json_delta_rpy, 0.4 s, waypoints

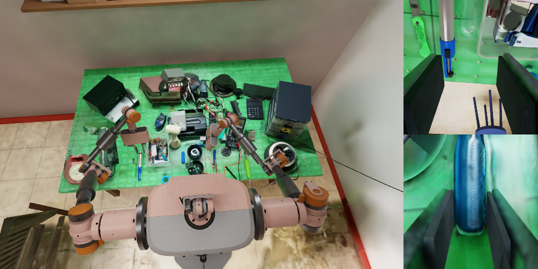R 516 -60 22, 5 34 -94, 100 -10 1, 19. L 450 322 139, -33 -2 -94, 10 -99 -1, 33. Camera -107 -1 1353, 46 -3 -88, -7 -100 0

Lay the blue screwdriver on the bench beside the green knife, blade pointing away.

{"right": {"position": {"x": -14.4, "y": -4.6, "z": 89.3}, "rotation": {"roll": -0.4, "pitch": 0.0, "yaw": -1.5}, "grip": 0.00}, "left": {"position": {"x": -49.0, "y": -92.3, "z": 24.2}, "rotation": {"roll": -0.5, "pitch": 0.3, "yaw": 20.0}, "grip": 0.52}}
